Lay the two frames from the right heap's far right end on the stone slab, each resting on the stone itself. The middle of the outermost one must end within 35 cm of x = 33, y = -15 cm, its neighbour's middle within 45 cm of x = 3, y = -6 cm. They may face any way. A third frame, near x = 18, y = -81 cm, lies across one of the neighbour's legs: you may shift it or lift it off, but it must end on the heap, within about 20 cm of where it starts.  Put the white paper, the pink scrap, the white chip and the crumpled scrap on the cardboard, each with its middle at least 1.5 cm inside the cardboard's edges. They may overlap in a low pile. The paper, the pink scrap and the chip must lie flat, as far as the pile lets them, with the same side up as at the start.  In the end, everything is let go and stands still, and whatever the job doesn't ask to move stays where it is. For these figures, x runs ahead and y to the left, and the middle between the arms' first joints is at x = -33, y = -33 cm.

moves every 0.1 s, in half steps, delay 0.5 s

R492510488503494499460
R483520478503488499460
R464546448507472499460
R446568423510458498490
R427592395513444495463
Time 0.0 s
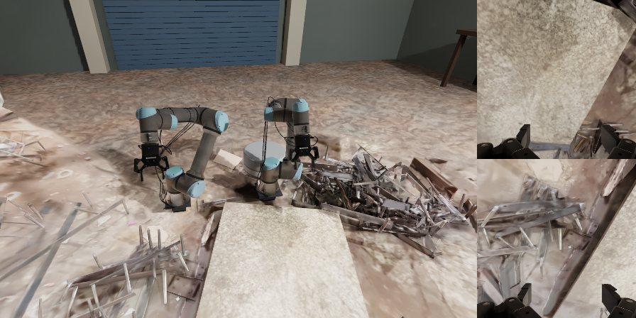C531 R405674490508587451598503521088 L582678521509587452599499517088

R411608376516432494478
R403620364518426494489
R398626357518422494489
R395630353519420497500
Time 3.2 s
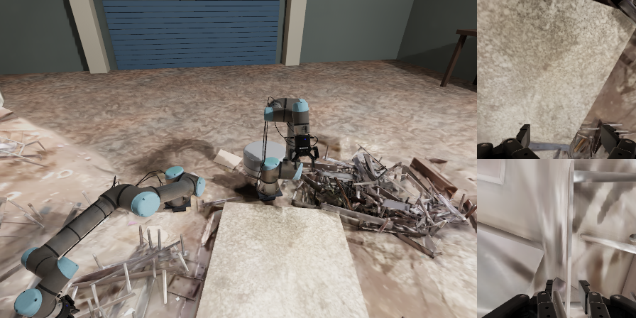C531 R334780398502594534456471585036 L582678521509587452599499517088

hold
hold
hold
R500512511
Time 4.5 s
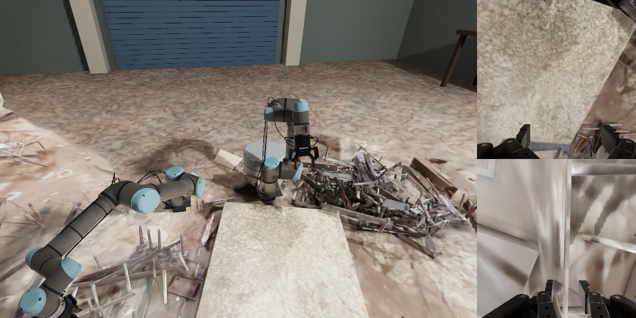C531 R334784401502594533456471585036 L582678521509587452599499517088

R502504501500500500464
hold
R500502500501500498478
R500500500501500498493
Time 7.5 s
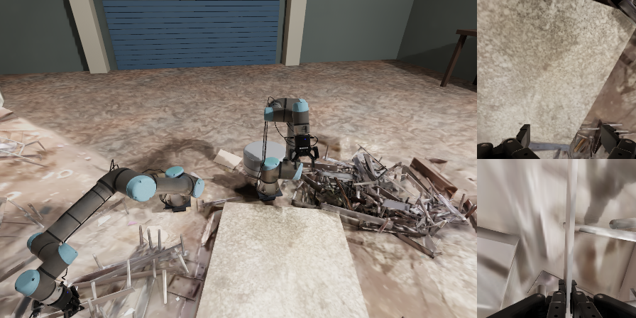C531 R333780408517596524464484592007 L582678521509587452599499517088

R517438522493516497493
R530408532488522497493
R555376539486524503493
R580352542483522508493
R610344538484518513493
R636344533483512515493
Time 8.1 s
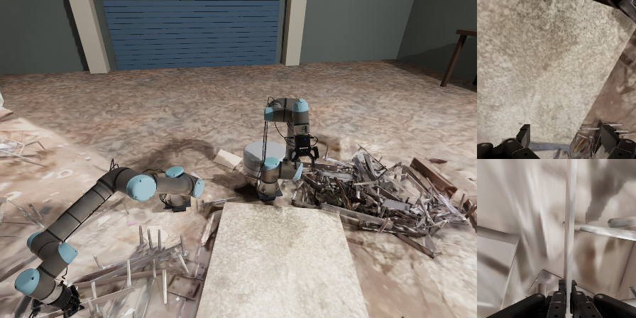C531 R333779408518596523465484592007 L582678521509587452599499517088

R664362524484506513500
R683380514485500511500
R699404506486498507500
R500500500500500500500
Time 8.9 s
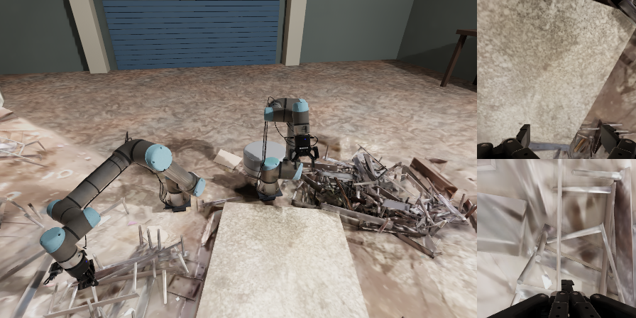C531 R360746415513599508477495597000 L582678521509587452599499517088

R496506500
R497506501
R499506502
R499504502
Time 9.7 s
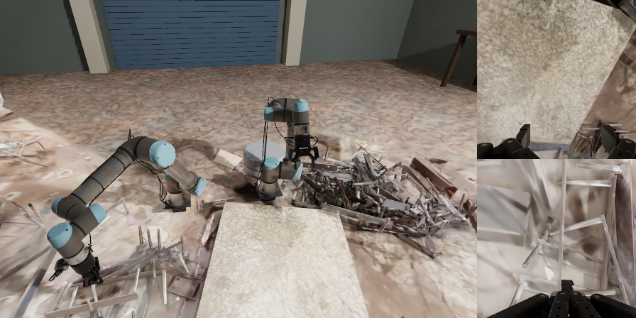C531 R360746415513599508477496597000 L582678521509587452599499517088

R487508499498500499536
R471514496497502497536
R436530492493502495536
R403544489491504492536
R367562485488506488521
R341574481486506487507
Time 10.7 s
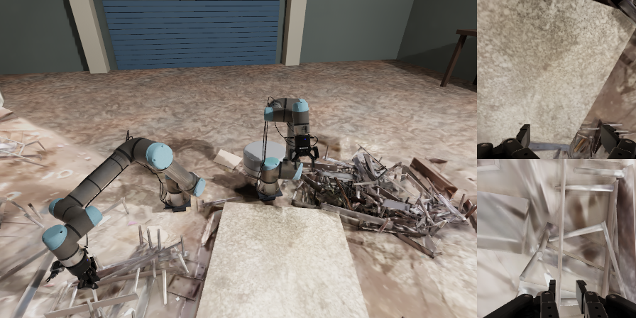C531 R353749415515599506478498598033 L582678521509587452599499517088

R473618491
R493602495
R502568496
R503542497
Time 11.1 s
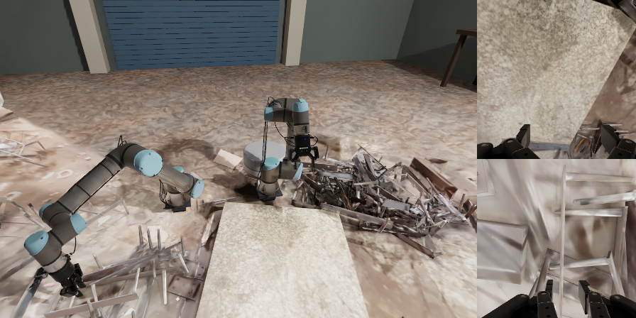C531 R336760413521598500481504598036 L582678521509587452599499517088

R503522499
R503510499
R503504499
hold
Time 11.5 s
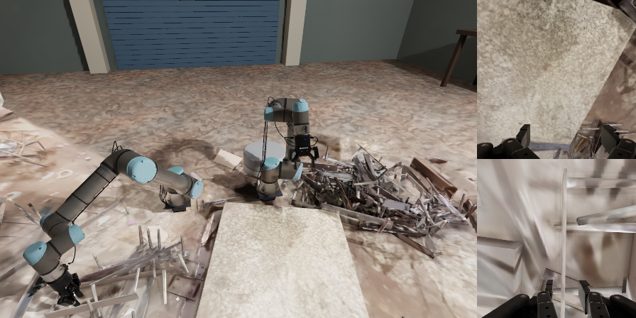C531 R331775411522597497482507598036 L582678521509587452599499517088

hold
hold
hold
hold
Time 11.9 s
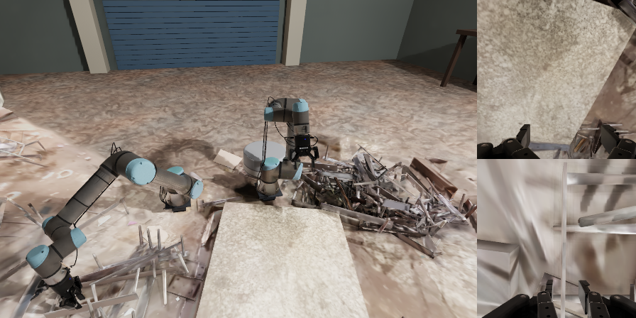C531 R331779411523597497482507598036 L582678521509587452599499517088

hold
R505512498498498499500
R512526497496498498500
R515546495
R519562495
R517560496
R514554497
R509540499
R506526500
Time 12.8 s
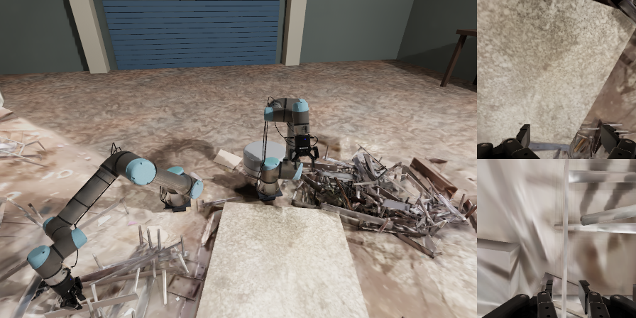C531 R332780411523597496482508598036 L582678521509587452599499517088

R503516499500500500464
R502508501500500500464
R500504500500500500464
hold
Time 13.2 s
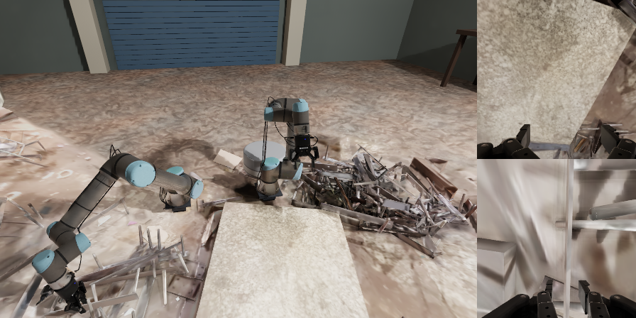C531 R334787410523597495481509598036 L582678521509587452599499517088

R500502500500500500478
R500502500500500500493
R500502500500500500493
R500502500500500500493
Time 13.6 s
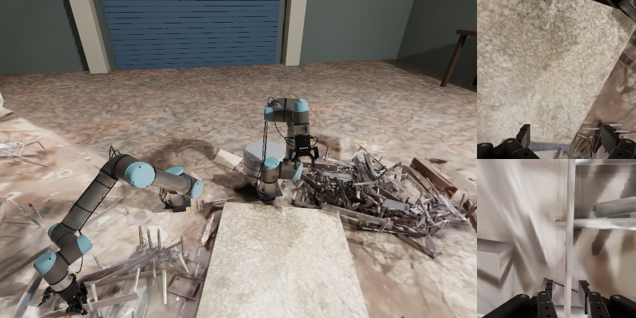C531 R334789410523597495481509598029 L582678521509587452599499517088

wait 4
R502490496
R501480492502502501493
R501458487
R501438483502504501493
R498432484
R497430486
R498446490
R499462493
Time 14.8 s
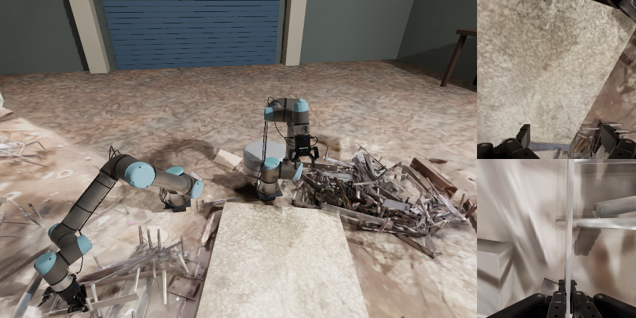C531 R335789410523597496481509598007 L582678521509587452599499517088

R498474495
R498482495
R497486497
R499492497
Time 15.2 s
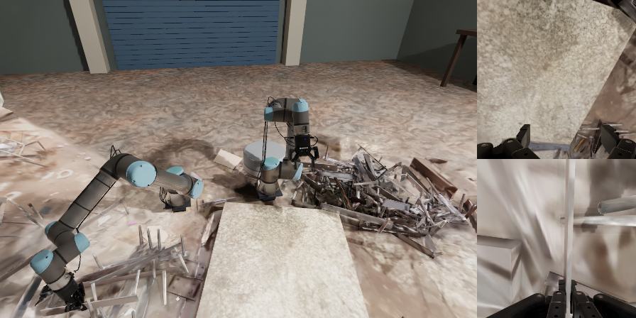C531 R335783409523597496483508598007 L582678521509587452599499517088

R498496499
hold
hold
hold
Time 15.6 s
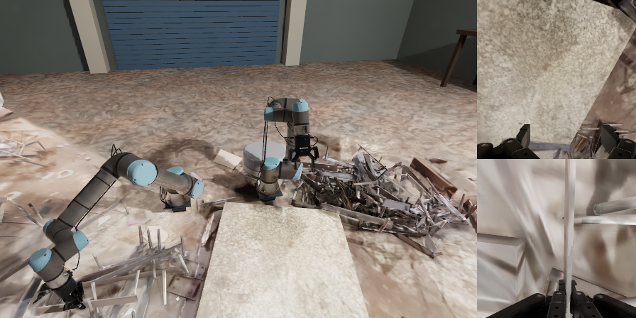C531 R335780408523597496483508598007 L582678521509587452599499517088

hold
R489510500
R479516498
R468528499498498499493
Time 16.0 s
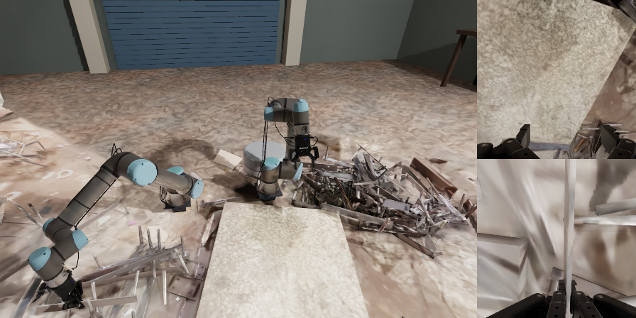C531 R335778408523597496483508598007 L582678521509587452599499517088

R459536500
R461546505
R467552510
R476550511
R485548511
R491544511
R496540509
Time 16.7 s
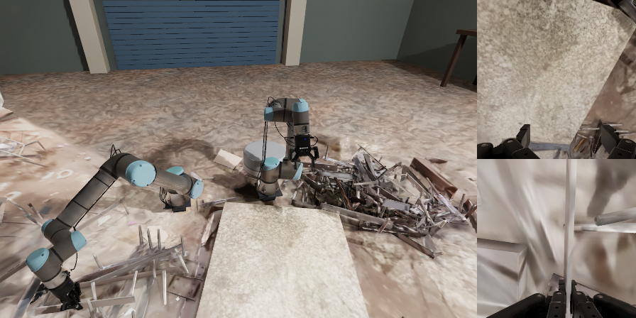C531 R332780408523597495482509598007 L582678521509587452599499517088

R497532507
R500524506
R500516504503498499517
R500512504503498499517
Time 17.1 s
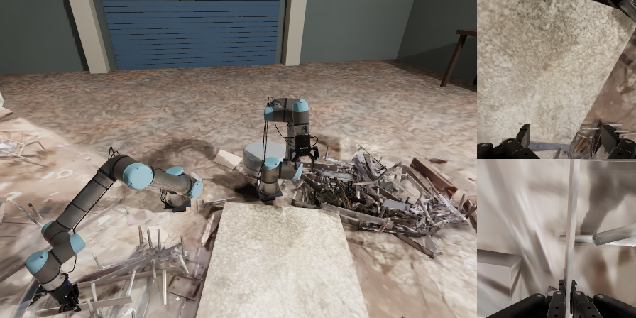C531 R328785408523597495482510598007 L582678521509587452599499517088

R500510504501498498517
R501508503500500500517
R501506503500500500507
R501506503
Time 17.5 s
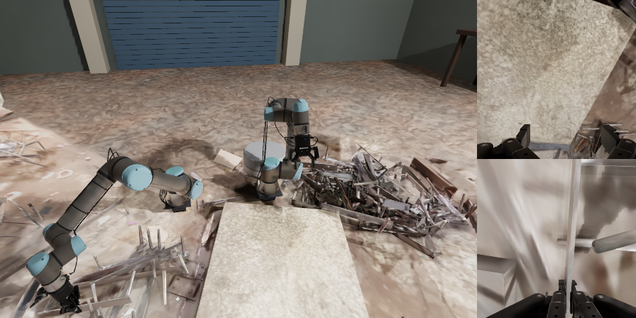C531 R328789409523597494482510598007 L582678521509587452599499517088

R501504503
hold
hold
hold
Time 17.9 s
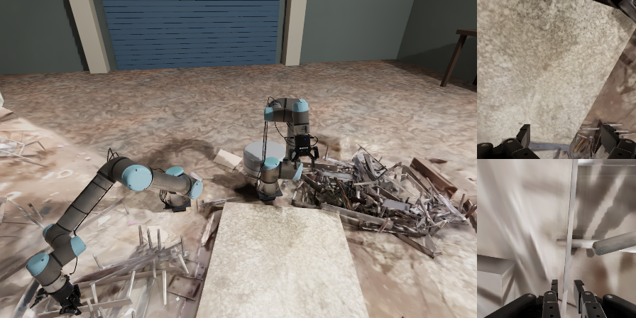C531 R328789409523597495481510598024 L582678521509587452599499517088

hold
hold
R510498502501500498500
R518498503502500494500
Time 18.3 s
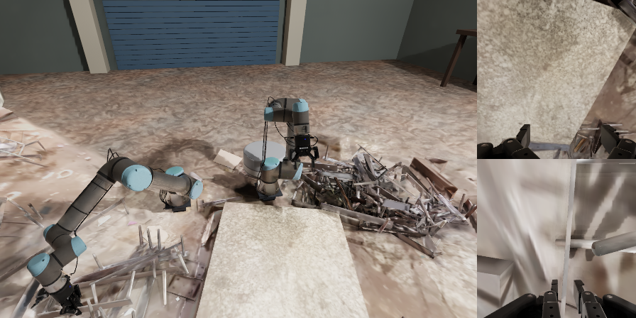C531 R328790409523597495481509598024 L582678521509587452599499517088

R531498504501500492500
R541496506502498490500
R545494506502498490500
R543492505502498490500
R533492503501498492500
R523494501
R515494500
R509494499
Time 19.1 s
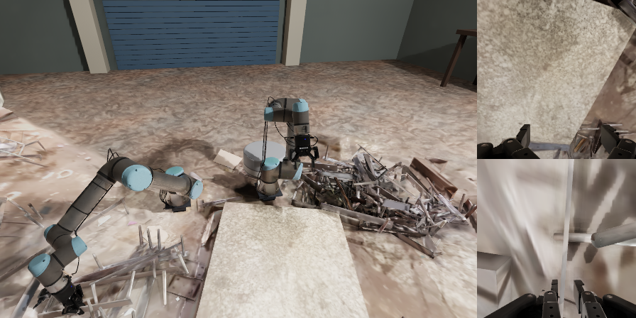C531 R331790410526597496482509598024 L582678521509587452599499517088

R504496500
R503496499
R503496499
R503496499
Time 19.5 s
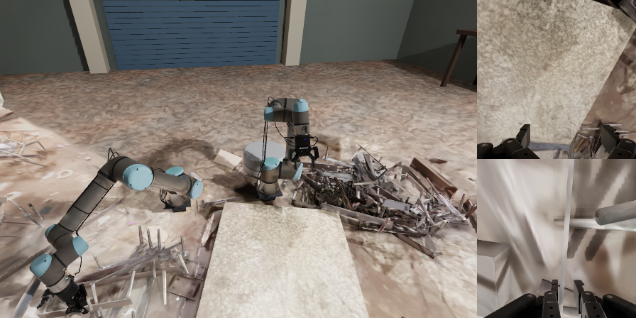C531 R335790411529596497482509598024 L582678521509587452599499517088

hold
hold
hold
hold
hold
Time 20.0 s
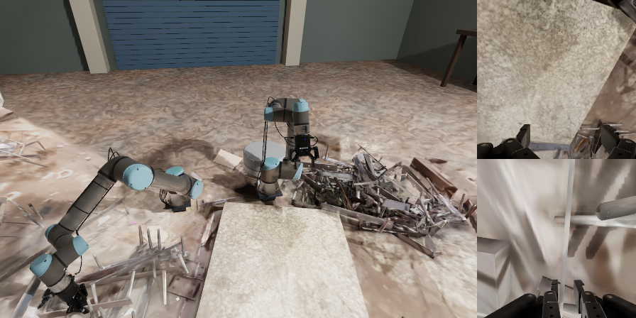C531 R335790411530595497481509598024 L582678521509587452599499517088

R500500496504506502500
R501500492505512504500
R501500492505512504500
R501500492503508503500
R500502494504506502476
R500502496502502501476
R499504497502502501476
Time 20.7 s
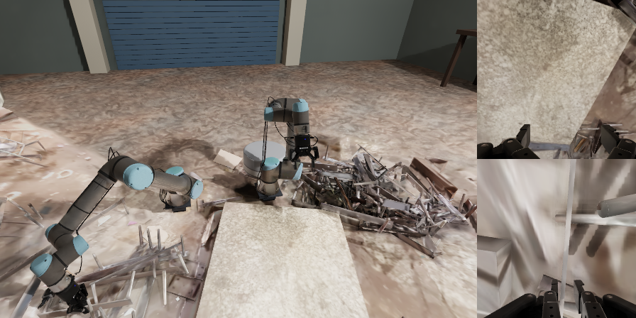C531 R336789411530596497482509598024 L582678521509587452599499517088

R500504500
R500504500500500500491
R500504500500500500493
R500504500500500500493
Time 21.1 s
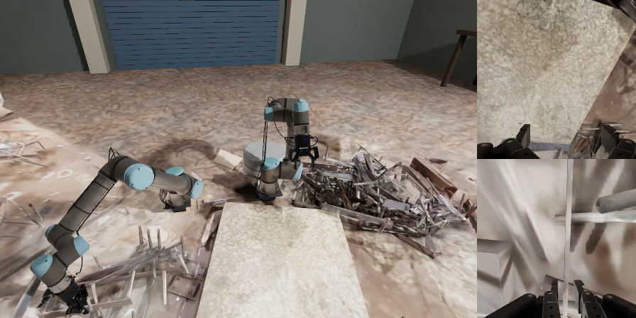C531 R336789410528596497486507599024 L582678521509587452599499517088

R500504500500500500493
R500504500
R500504500
R500504500
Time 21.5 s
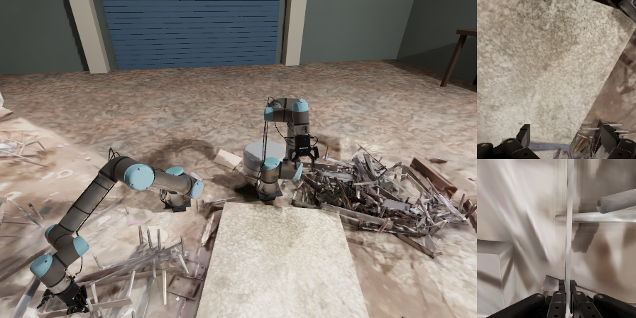C531 R336789409528596498486506599007 L582678521509587452599499517088

R500504500
R499494497500498496493
R498482495500498494493
R499462493500496489493
R499442493501494487493
R498438495501494487493
R499442497500494489493
R501456498499496493493
R498468499
R498478499
R496486498
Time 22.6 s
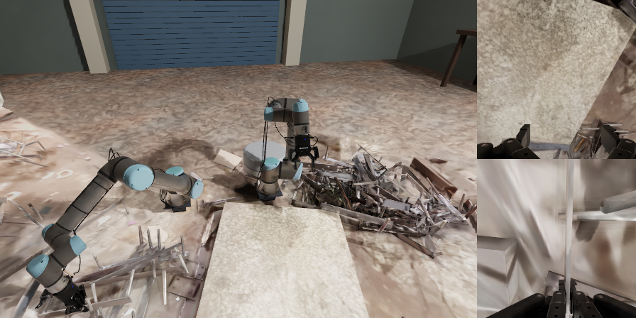C531 R336785409532595499485506599007 L582678521509587452599499517088

R496488498
R496490498
R496492498
R498494499
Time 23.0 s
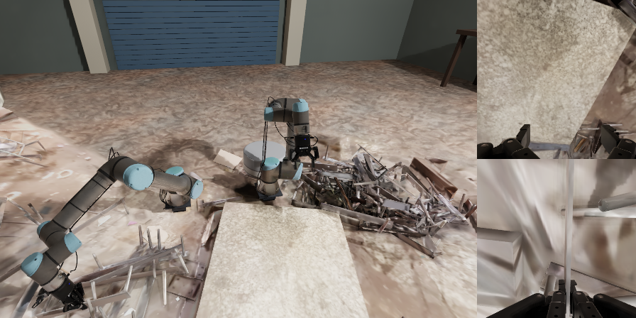C531 R337781409535594500483506598007 L582678521509587452599499517088

hold
hold
hold
hold
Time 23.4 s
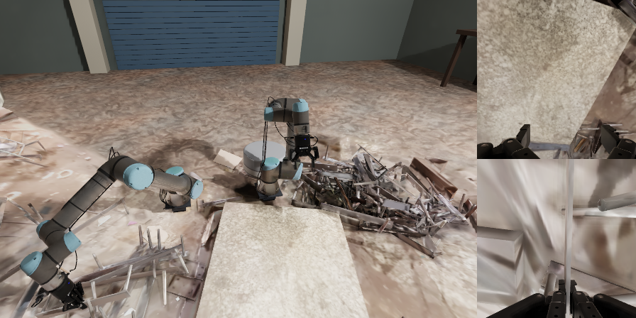C531 R336780409535594499483507598007 L582678521509587452599499517088

hold
R504488502501500498493
R508472506502498496493
R523440518
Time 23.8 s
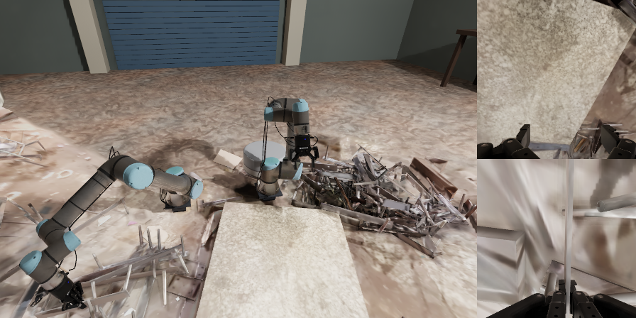C531 R336779409535594499483507598007 L582678521509587452599499517088

R535408530500496496493
R561378550499494502493
R587360567497494507493
R617352562497492512493
R639350557496492516493
R664366534496492516493
R682380516496492516493
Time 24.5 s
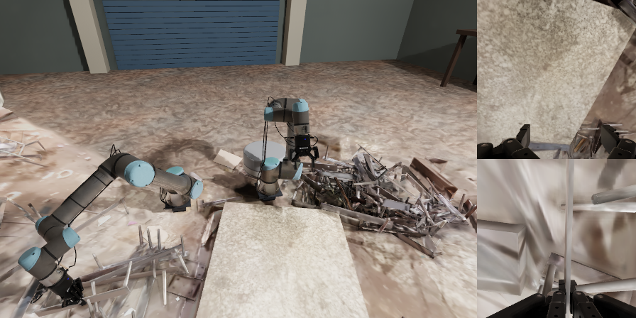C531 R338773410536593499483507598007 L582678521509587452599499517088

R700404500496492514493
R713424490495492511493
R721444485496492509493
R727460483497494507493
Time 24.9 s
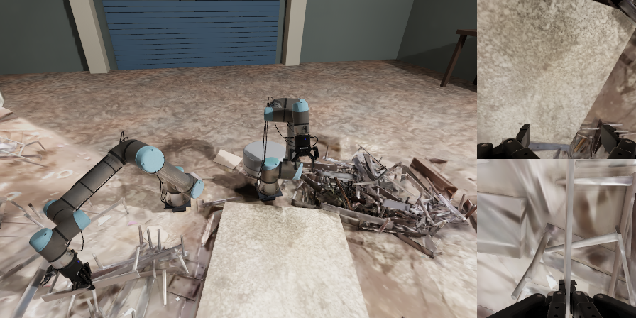C531 R350755417532595499479508598007 L582678521509587452599499517088

R729472482498494506493
R731482483498494506493
R733490483498494506493
R733494483498494504493
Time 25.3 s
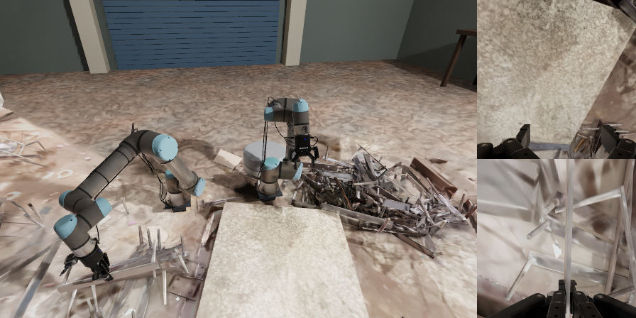C531 R373743418527596498476509597007 L582678521509587452599499517088

R734500486498494504493
R734504486498496504493
R734512486
R733516488498496504493
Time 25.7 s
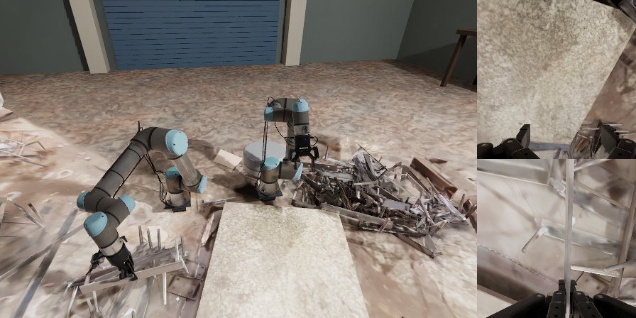C531 R404738415524597498473509596007 L582678521509587452599499517088

R732522490
R732526490499494502493
R733532492
R733538492499496502493
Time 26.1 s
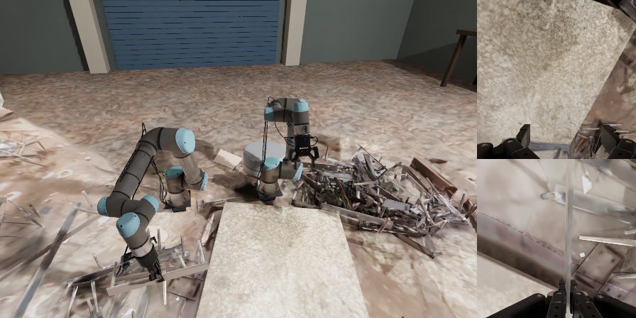C531 R428738413523597497471509595007 L582678521509587452599499517088

R732546496
R729554497499496502493
R726564500
R724574504
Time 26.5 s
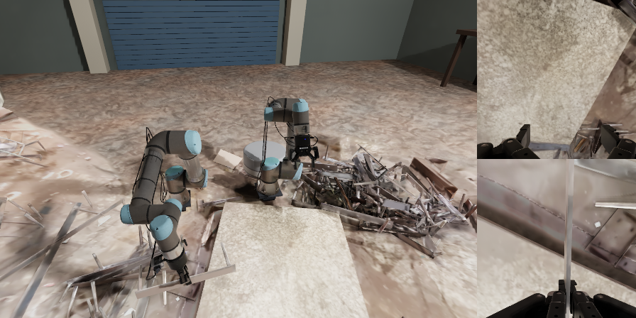C531 R459740412521598497469510595007 L582678521509587452599499517088

R716590507499496502493
R710602511
R688612512
R668620514
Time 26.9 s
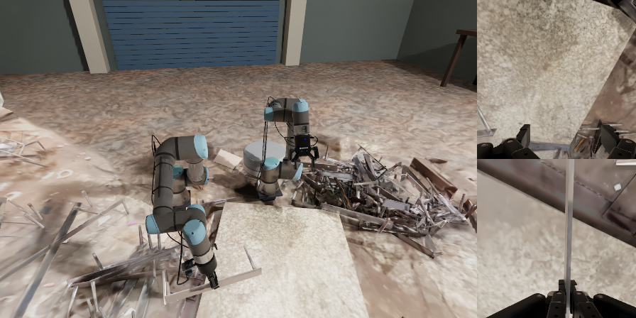C531 R483744411521598497468510594007 L582678521509587452599499517088

R632616512
R603612513
R572598509
R551588508
